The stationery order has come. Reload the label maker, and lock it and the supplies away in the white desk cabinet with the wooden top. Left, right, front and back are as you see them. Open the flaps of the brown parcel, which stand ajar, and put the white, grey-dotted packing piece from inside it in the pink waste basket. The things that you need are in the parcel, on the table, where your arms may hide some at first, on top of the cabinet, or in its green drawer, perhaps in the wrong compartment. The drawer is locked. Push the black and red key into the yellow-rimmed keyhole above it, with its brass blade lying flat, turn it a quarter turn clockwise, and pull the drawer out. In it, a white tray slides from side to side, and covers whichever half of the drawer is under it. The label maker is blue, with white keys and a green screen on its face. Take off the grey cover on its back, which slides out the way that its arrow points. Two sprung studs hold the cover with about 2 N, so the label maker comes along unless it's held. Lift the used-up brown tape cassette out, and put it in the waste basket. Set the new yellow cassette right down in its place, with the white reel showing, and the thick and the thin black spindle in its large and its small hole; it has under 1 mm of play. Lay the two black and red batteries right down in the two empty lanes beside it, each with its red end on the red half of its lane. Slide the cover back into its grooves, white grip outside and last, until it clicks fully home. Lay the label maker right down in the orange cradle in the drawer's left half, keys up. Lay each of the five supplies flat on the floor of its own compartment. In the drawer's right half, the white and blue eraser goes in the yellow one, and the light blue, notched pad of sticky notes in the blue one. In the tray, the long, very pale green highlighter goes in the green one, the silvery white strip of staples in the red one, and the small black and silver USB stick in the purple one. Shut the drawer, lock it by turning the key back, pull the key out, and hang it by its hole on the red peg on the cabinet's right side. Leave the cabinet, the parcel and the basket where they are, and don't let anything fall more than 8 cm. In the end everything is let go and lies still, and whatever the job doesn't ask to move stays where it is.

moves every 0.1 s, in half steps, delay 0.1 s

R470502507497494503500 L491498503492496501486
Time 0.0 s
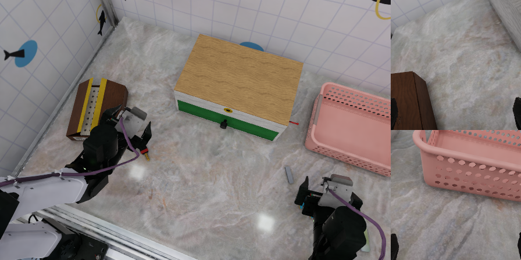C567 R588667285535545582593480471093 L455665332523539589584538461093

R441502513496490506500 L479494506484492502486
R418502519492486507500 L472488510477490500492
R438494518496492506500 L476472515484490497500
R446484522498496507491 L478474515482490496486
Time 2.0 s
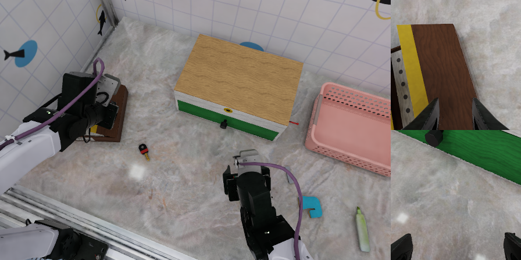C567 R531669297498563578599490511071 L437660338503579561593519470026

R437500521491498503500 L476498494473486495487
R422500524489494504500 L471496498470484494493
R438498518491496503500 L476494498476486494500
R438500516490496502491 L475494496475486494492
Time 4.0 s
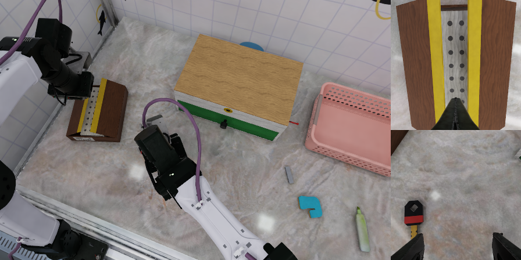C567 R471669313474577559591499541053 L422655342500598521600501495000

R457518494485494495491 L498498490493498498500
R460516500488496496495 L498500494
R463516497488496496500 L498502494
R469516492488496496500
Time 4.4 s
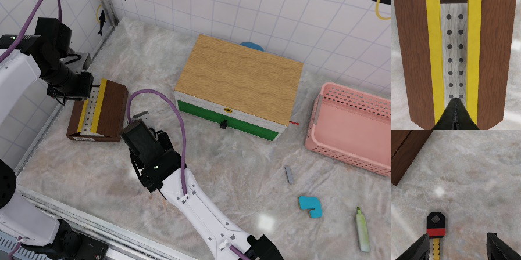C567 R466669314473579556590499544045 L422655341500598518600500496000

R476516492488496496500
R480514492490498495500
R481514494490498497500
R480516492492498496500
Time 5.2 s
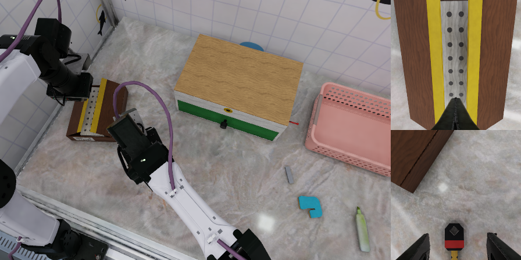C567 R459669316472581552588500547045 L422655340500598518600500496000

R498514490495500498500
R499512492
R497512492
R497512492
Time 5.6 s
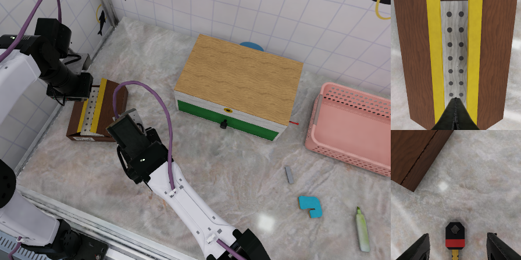C567 R459670315473582551588500547045 L422655340500598518600500496000

R496510495
R497504497
hold
R499494503
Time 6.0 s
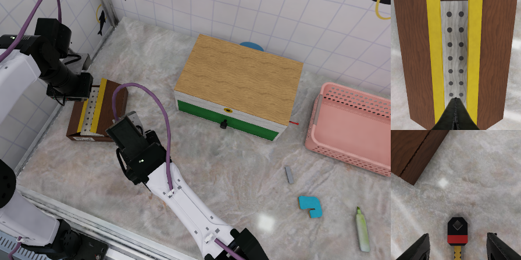C567 R459672314473583549588500547045 L422655340500598518600500496000

R499494504
R499496503
hold
hold
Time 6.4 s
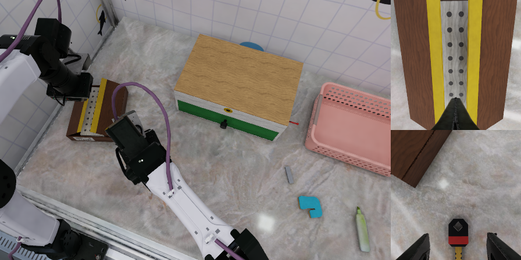C567 R458671314473582550588501547045 L422655340500598518600500496000

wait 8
R499522504
R500540506503500503500
R501544508
R500548506
R497530510506500504500
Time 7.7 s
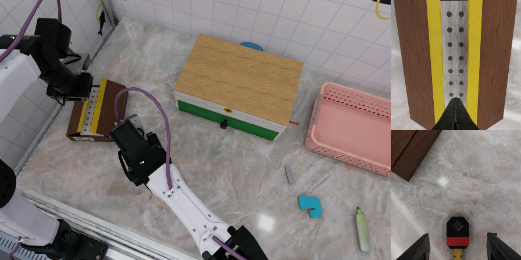C567 R459677314474583549588500547045 L422655340500598518600500496000

R496526512506500504500
R499530509
R500524506
R501526504
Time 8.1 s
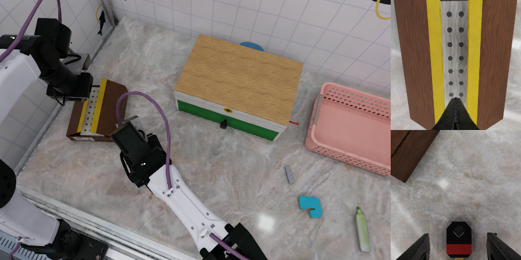C567 R458679315473582550588501547045 L422655340500598518600500496000

R503526503500500500500
R505530502
R506532500497500499500
R506530500
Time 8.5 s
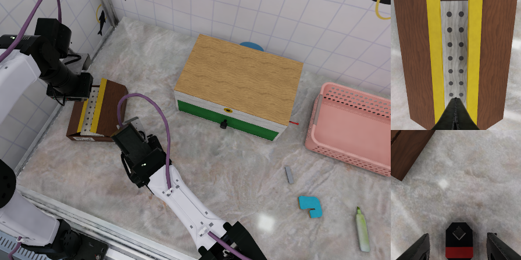C567 R458682315473582550588501547045 L422655340500598518600500496000

R504522501
R503518501
R503514501
R503514501
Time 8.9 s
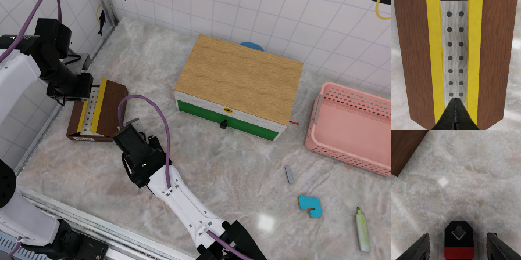C567 R458683314473583549588500547045 L422655340500598518600500496000

R503512503
R503512503
R503512501
R502510499
R503504501
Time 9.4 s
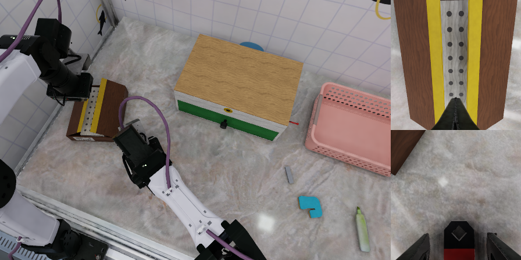C567 R459685314473583549588501547045 L422655340500598518600500496000

hold
hold
hold
hold
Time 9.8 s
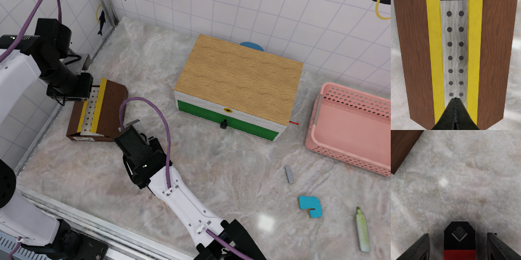C567 R458685314473583549588501547045 L422655340500598518600500496000

hold
R502500499499500498468 L500528500
R503498501499500498468 L499556498
R503498501499500498483 L498572501
R500498500499500498490 L498566513506498498500
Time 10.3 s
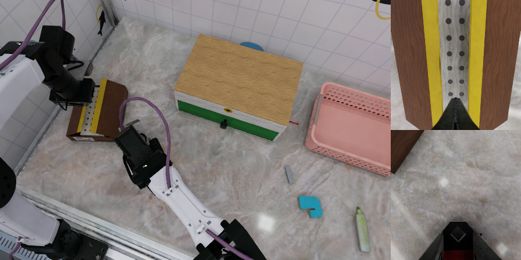C567 R458685314473583549588501547023 L421663337500599513600500496000

R497470503503500503490 L501550525510498498500
R494442506508500505490 L500540528512498498500
R500432506509492507490 L501524525510500498500
R504420505511484507490 L500514523510500498500
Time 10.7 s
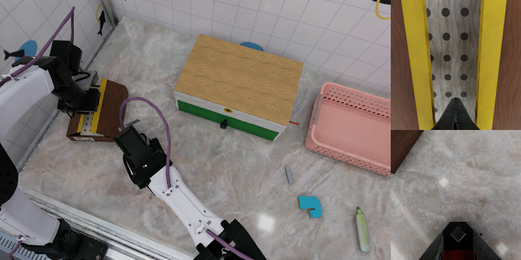C567 R458685314473583549588501547023 L421671337500599513600500496000

R519420499513470506490 L501502519508500499500
R529420498515458505490 L501498515508498499500
R529420498515450507490 L500488513506498498514
R523420500518444508490 L500476511504500499506
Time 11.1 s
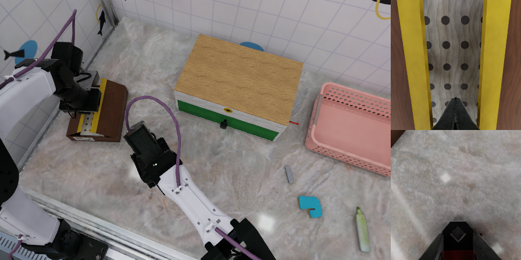C567 R464685313469584544582500557023 L421672338500599515600500496001

R516420496518440508490 L502466510504500499511
R512420491518438508490 L502462510504500499506
R511420490518438508490 L500454511506500498523
R514420486518438508490 L500454511506500500517
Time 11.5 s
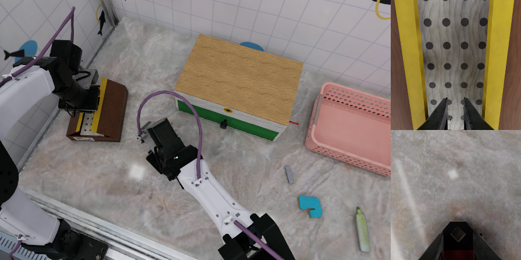C567 R471685312459584536566500575023 L421670339500599516600500496016

R519424482518436508490 L500462506504500499528
R522426477515436507490 L501464504504500499519
R526432471513436506490 L501468504504500499530
R527436469512436504490 L501472504504500499521
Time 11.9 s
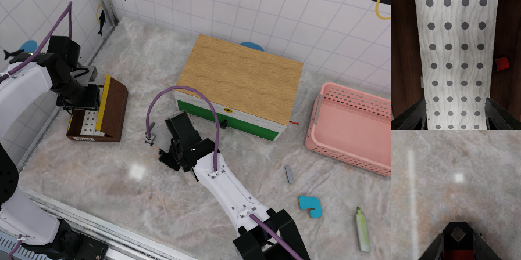C567 R476683312450582527544498590023 L421668339500599516600500497052

R526434467512436504490 L502476506506500500536
R525432470512436504490 L501480508506500500526
R516432475510444505490 L482486509506500500514
R511440477508450505490 L463494509506500500500
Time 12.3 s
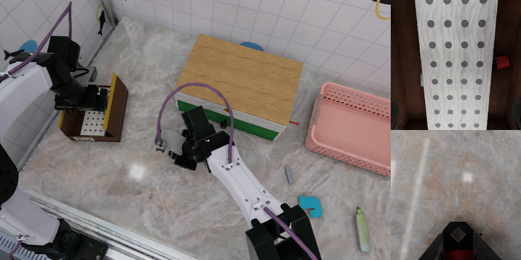C567 R483682309445583515520496598023 L421668339500599515600500497092

R507460472504458505490 L446500509506500500500
R507480468499464503490 L439508507
R505498468494474502490 L442512510506506500500
R500508472490482502490 L447514513506508500500
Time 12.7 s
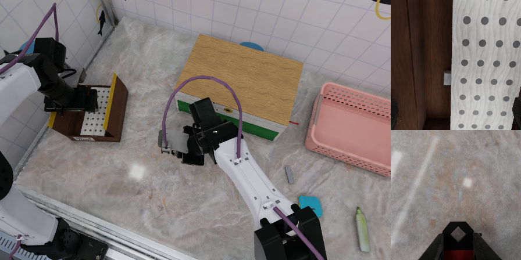C567 R485677308443582508501491600023 L411669339500599515600500501092

R499514475490488502490 L466510512506508500500
R496514478488492502490 L483508512504508501500
R497508480490494502490 L529502511504508499500
R498508482490494502490 L564500511504508499500
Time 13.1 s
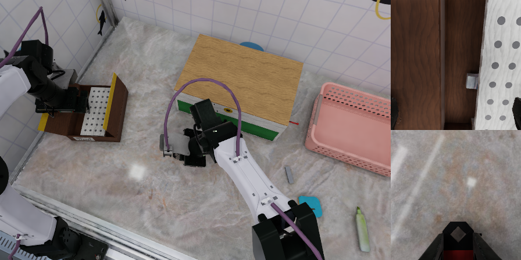C567 R486681307444582505498493600023 L406671339499599516600501500092

R498506482490494502490 L588500508504506499500
R496506482490496502490 L602498505
R496502484491496503490 L598496505
R495498485491496503490 L591494505506494498500
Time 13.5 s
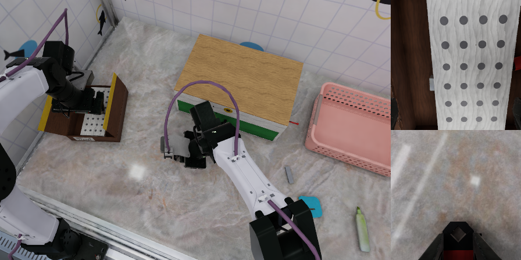C567 R486684306445583503498495600023 L419672339501599515600499495092

R495498487492496503490 L587492506506494500500
R495496487492496503490 L587492506506494500500
R495496487492496503490 L547486500522494501500
R495496485492496503490 L506480494536494500500
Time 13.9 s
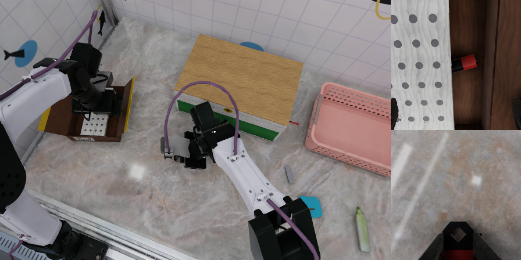C567 R486685306445583502498496600023 L433672337502599515600499494092

R495496485492496503490 L471470485551494499500
R496496484492496503490 L455444493563494498500
R496496484492496503490 L453442504566496499500
R496496484492496503490 L460440523566500501500
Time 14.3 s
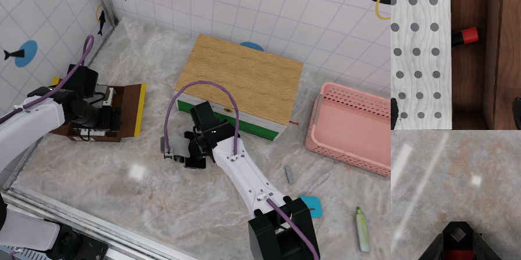C567 R486685306444583502498496600023 L429673327502595531600498498092

R497496486492496503490 L469440531562502501500
R498496490494498502490 L481446537548504502500
R498496494 L483446536544504503500
R499496496 L486448533539504503500
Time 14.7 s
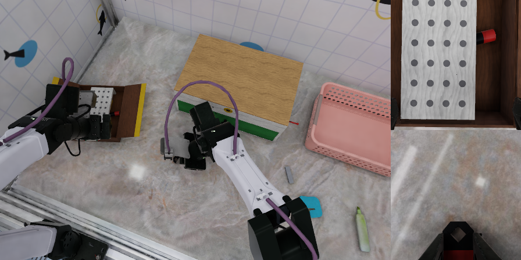C567 R486685305444583498496500600023 L425671327503588548600498498092

R498496501 L485452523537504503500
R499496503 L484450521537504502500
R499496503 L487450522537504502500
R499498503 L489452521537504502500
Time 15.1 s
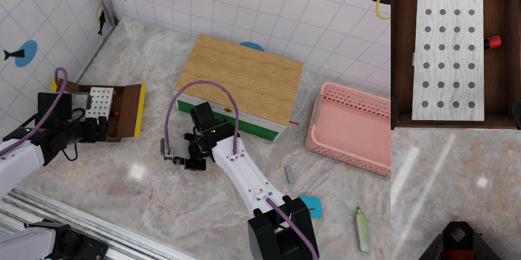C567 R486685304444583498496500600023 L422670326502584554600499499092

R499496503 L493452522534504500500
R499498503 L496454525530504500500
L500454528525504499500
L504456528523506500500
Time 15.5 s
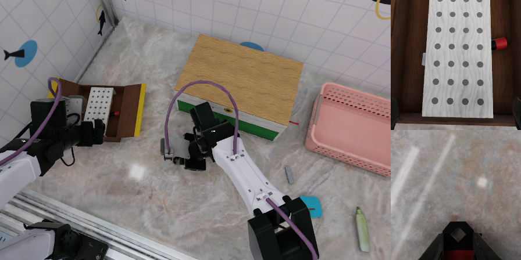C567 R486685304444583498496500600023 L420669325501580560600499499092

L505458526522506501500
R499498503 L504460524520506501500
L504460522519504499500
L503466520517504500500
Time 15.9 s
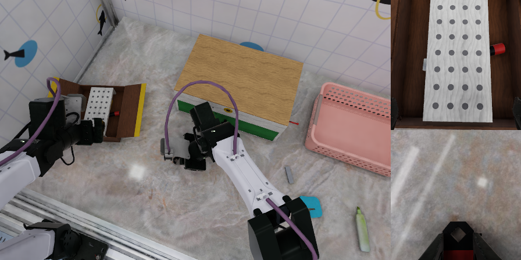C567 R486685304444583498496500600023 L421667326502578563600500498092

L503476514511502500500
L501488508
L499496504
L501496502
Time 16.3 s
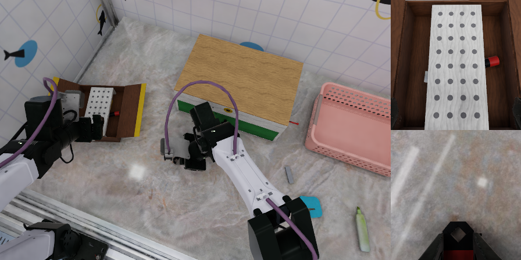C567 R486685304444583498496500600023 L421665328502575567600500497092

L501496502
hold
hold
hold
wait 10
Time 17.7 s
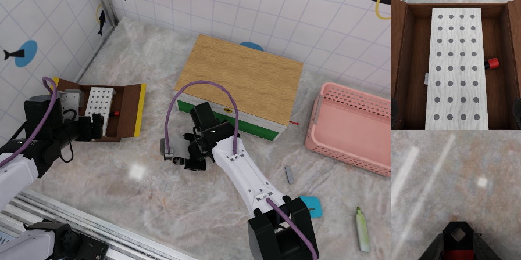C567 R486685304444583498496500600023 L421664328502574567600500497092

R500498500500500500520 L500524513506500500500
R500498500500500500520 L503546525515500499500
R500498500500500500514 L503568525510500498500
L503588514
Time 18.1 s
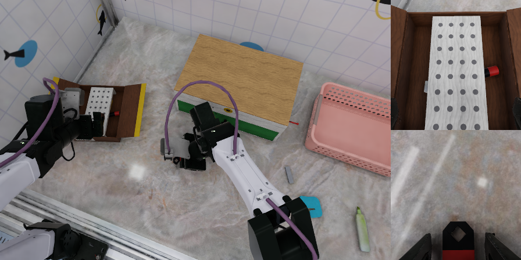C567 R486685304444583498496500600042 L421666331502572570600500497092

R499482503504500501500 L502572506496500499500
R498466507507500502500 L500558500496500499500
R498468505507500502500 L501540496
R496454508510500503500 L499534492
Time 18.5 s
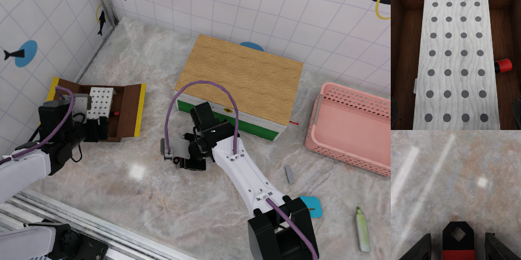C567 R486685304444583498496500600042 L421675333502573568600500497092

R497444510512500504500 L500530487
R498438511513500506500 L499530485
R496436512515500505500 L500532483494500500500
R497442510512500504500 L500534483492500501500
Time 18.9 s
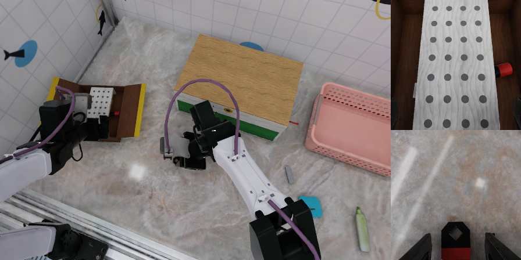C567 R485681305443582500496498600042 L421675333502572569600500497092

R496448508510500505500 L499528485494500500500
R496450508510500505500 L499514492
R496448508510500505500
R496448508510500505500
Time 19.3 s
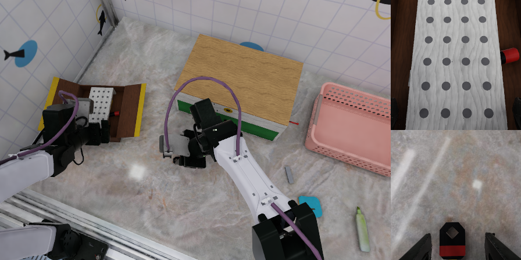C567 R485679305442582501496496600042 L421679331502574567600500497092

R498452507510500503500
R498456505510500503500
R498460505510500503500
R498462505508500504500
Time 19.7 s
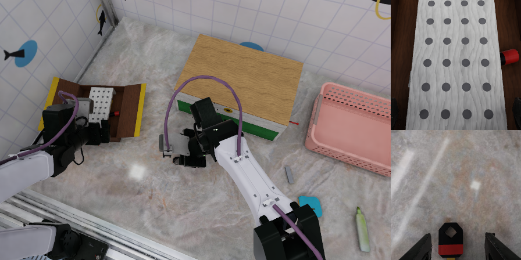C567 R485678306442581502496495600042 L421679331502574567600500497092

R499464504508500504500
R499470504507500502500
R499482503
hold
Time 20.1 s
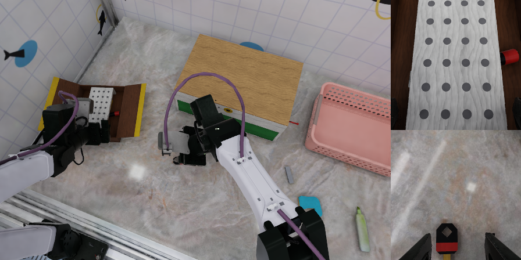C567 R485673306441580505496491600042 L421679331502574567600500497092

R502508499
R502508499
R502508499
R502508499
R502508499
R502508499
R502508499
R502508499
R500506500
R500506500
R500504500
